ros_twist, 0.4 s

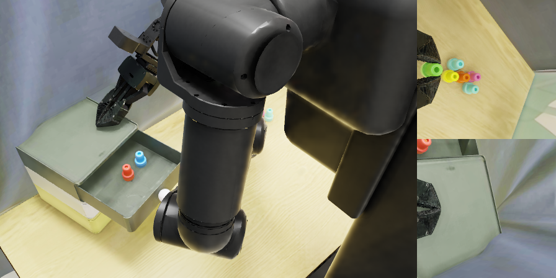R 397 231 224, 7 80 -60, 100 -9 0, 0. L 251 -120 81, 40 -58 -71, -82 -57 0, 18. Camera -260 492 972, 47 -43 -77, -67 -74 0

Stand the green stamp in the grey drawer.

right_twist: {linear: {x: -0.001, y: -0.001, z: 0.001}, angular: {x: 0.00, y: 0.00, z: 0.00}}
right_gripper: {position: 0.000}
left_twist: {linear: {x: -0.003, y: 0.223, z: 0.178}, angular: {x: 0.00, y: 0.01, z: 0.22}}
left_gripper: {position: 0.003}
